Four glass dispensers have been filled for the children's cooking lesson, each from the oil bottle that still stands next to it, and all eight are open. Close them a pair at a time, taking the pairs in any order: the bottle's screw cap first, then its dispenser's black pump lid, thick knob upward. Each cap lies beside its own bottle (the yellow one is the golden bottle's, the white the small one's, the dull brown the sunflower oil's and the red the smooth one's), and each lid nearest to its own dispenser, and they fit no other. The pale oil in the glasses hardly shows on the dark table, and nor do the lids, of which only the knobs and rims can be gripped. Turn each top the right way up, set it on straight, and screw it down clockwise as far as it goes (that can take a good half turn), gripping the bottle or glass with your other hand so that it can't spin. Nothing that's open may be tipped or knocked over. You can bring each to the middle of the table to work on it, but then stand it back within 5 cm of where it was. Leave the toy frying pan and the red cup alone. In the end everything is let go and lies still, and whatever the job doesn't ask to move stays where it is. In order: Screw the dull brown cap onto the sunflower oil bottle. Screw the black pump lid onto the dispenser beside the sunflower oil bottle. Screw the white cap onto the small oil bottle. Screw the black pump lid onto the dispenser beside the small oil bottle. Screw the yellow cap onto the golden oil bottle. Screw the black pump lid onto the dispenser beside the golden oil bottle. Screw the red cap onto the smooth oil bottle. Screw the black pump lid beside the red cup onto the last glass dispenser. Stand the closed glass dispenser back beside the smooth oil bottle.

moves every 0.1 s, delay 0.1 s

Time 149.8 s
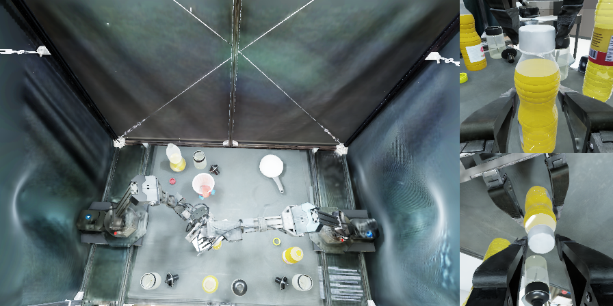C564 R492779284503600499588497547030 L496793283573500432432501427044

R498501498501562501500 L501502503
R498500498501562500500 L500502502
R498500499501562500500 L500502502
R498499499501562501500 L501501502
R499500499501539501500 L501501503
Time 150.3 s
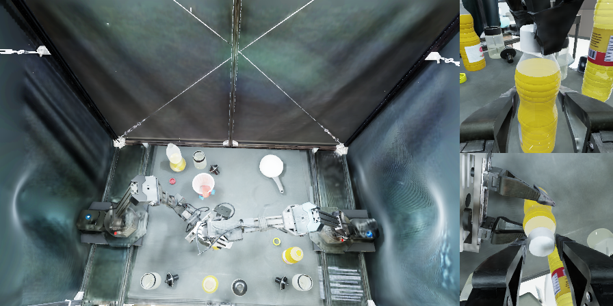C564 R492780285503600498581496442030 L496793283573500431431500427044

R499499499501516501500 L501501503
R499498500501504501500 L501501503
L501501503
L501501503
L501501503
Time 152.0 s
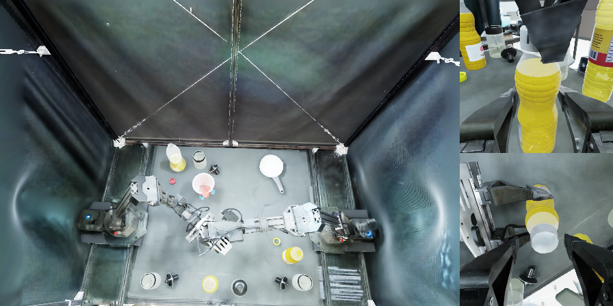C564 R491780285501600499572499431050 L497793283573500432432499427043

R502499500 L500501502
L500501502
R501495499500499499512 L500501502
R500490499500500499512 L500501502
R499479499500500500507 L500501502
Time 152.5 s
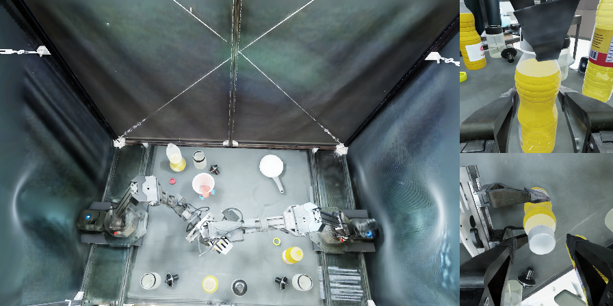C564 R492779285502600499572498431058 L497793283573500432432499427043

R498475499 L500501502
R498471499 L500501502
R497470499 L500501502
R503483500502500503479 L500501502
R508497502504499505479 L500501502
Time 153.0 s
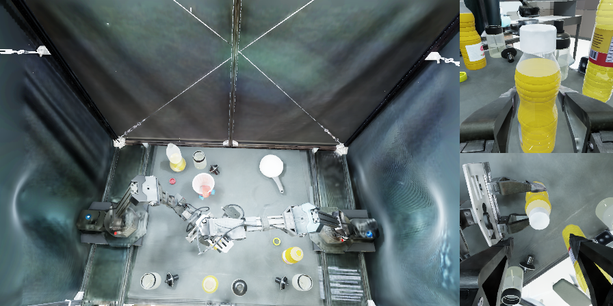C564 R492766285501600499572499431057 L497793283573500432432499427043

R514502503506497511488 L500501502
R518501502507495515500 L500501502
R520502502507494518500 L500492502
R520504503507493519500 L500483502
R518505504506492519500 L489478499500504500490
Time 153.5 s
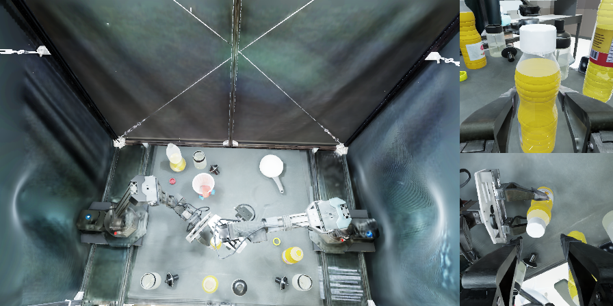C564 R500765287482598508574519436041 L497793283573502432432499427043

R517506504505491519500 L478473496500508498490
R515506503504491517500 L467478493499513497490
R513506502504492515500 L460484491499515498490
R511507501503493512500 L461488492498515498490
R510508500502493512500 L459489490498516498490
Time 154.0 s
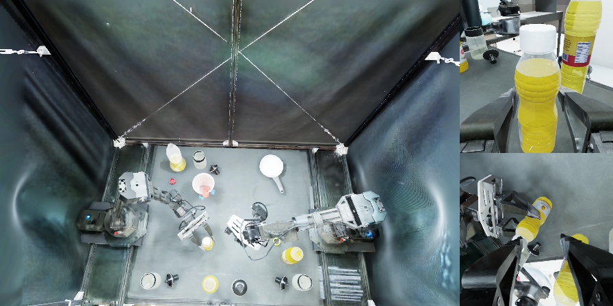C564 R507764289455589510573543447041 L486789281563504422422499437043

R510508501502492512500 L457489490498517498490
R509508500502492512500 L459489490498516498490
R510508501502493512500 L458490490498516498490
R510509502501492512500 L456491490498517498490
R509508502501492511500 L458491490498516498490
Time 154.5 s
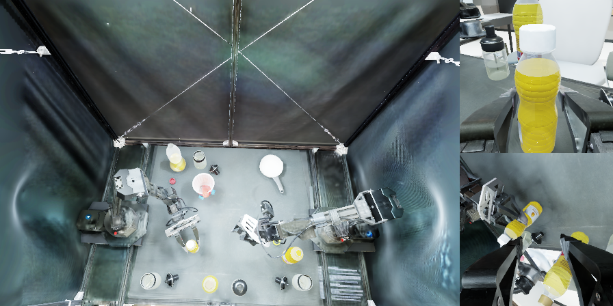C564 R513764290437578506568558455041 L470788277543504410410499457043

R510508503501493511500 L457491490498516498490
R511509505501493511500 L456491490497517498490
R510510504501493511500 L458492491497516499490
R511509505500493511500 L458492491498516500490
R511510505500493511500 L460492491498515499490
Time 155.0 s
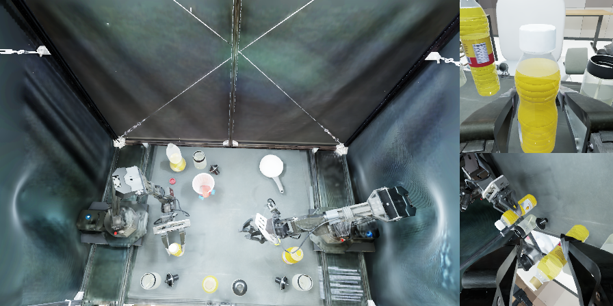C564 R518764290423564498559571462041 L453787273520503402402499480043

R510509504500494510500 L464493492498513499490
R505510503500496506500 L475493494497509499490
R507511503500495506500 L482499496497506500490
R509511503499495507500 L486503497497505500490
R509511504499495507500 L487506497497504501490
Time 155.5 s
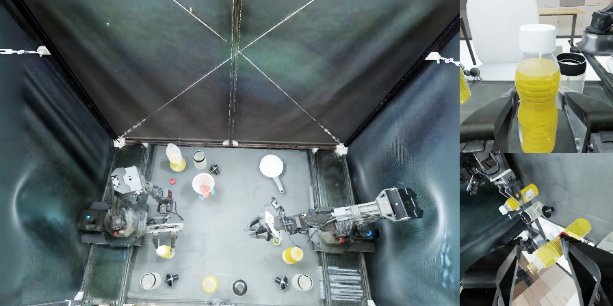C564 R523764291414550491550580466041 L443788271506503400400500494043

R507510503499495505500 L489506497498503501490
R504510502499497502500 L492502498498502501490
R504511502500497502500 L493501498
R504511501499497502500 L495502498
R505511502499497502500 L495503498
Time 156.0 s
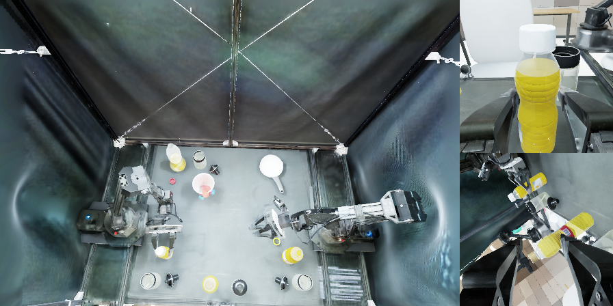C564 R527764292410541485543584467041 L440792271503503400400500497043

R505511503499497502500 L496504499
R503511503 L496502499
R500511502 L497499499
R498510501 L497499499
R498510501 L497499499499501500524
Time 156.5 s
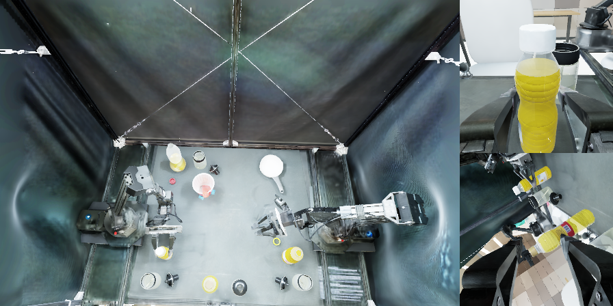C564 R529764293408536482540586468041 L440793270504501400400499496043

R498511501 L497499499499501500524
R498510501 L497498499499501500519
R498509501 L498497499
R498506501 L498497499
R499503501 L499498499
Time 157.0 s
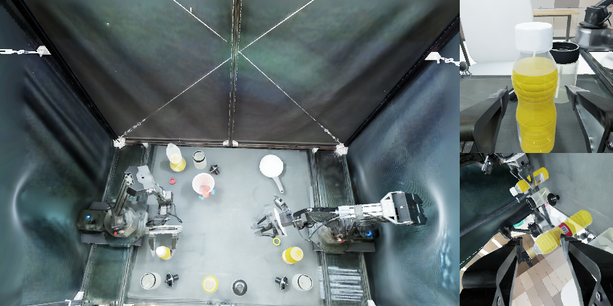C564 R528766293409538482541585467041 L440794270503502400400499497066

hold
hold
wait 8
L500500506
L499499512
L501499526500498500500
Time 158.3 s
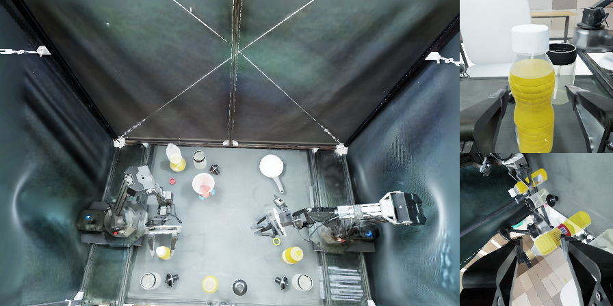C564 R528767293409538482542585468041 L438793271501501400400500499066

L503499539501496500500
L504499536502496500500
L506496527507493497500
L509493519512490493500
L511492514516487491500
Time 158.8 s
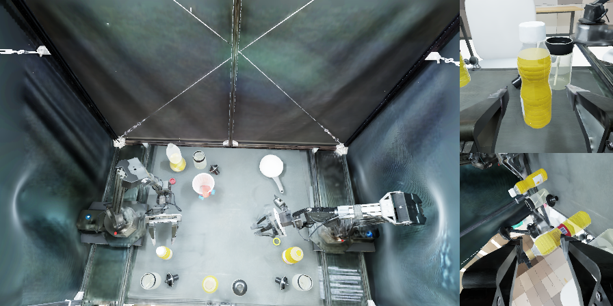C564 R528767293409538482542585468041 L440792283507506400400504493066

L511492510516485492500
L511492507515486492500
L512492507515486491500
L512491508516486491500
L512491508515486491500
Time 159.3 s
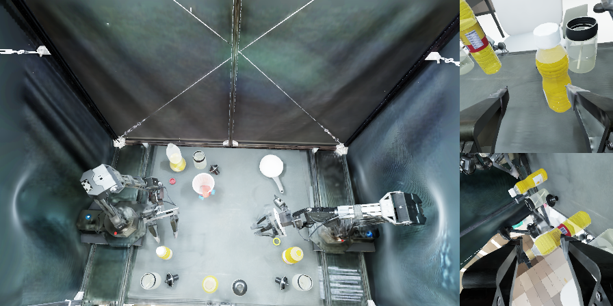C564 R528767293409538482542585468041 L444787286527527408405524479066

L513491508515486490500
L514490508514485489500
L515489509514485489500
L516489509513485489500
L517487508511485489500
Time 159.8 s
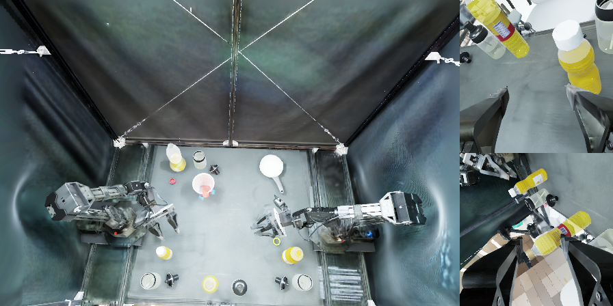C564 R528767293409538482542585468041 L449782290550541424417548471066

L517485507510485489500
L521481508508483489500
L523477508506482488500
L526473507501480489500
L529469507497479491500
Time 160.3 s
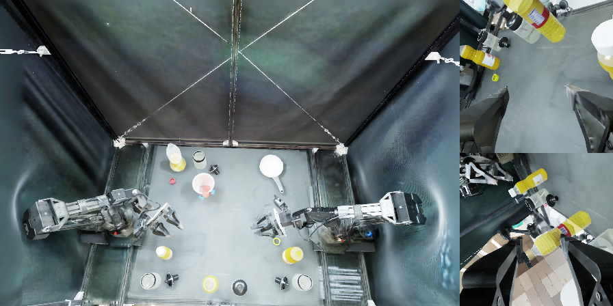C564 R528767293409538482542585468041 L457773292573539445437569465066

L521479506496485495500
L521478503492485497500
L525471504488482498500
L520477501489487499500
L520476498487488501500
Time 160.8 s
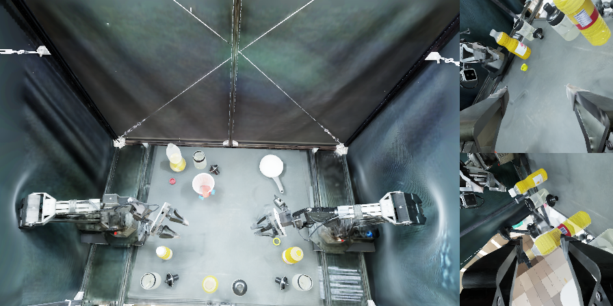C564 R528767293409538482542585468041 L464763292587529460452571448066

L523473500484485504500
L522471492481485506500
L520472488481486508500
L517475487480487511500
L516478486481487512500
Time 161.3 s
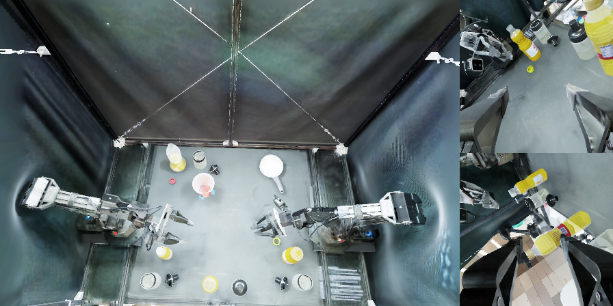C564 R528767293409538482542585468041 L471753288592528471460554425066

L514482485482488514500
L512483484483489514500
L511485482483490516500
L509486480484490517500
L508488478485491518500
